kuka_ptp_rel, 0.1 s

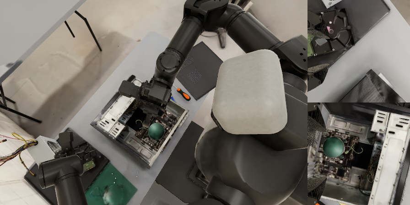R joints -94 -25 97 -119 -168 9 -81, 314 29 254, 8 2 -100, 24 -97 0, 92. L joints -64 53 -79 -75 44 53 -36, 505 350 55, 14 -23 -96, -70 -72 7, 56. Camera 179 203 985, 20 -29 -93, -82 -57 0

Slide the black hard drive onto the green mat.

R: GRIP(92.4)
L: PTP_REL {A1 -2.22, A2 -2.93, A3 -2.26, A4 5.17, A5 4.61, A6 -1.05, A7 2.92}
L: GRIP(56.1)
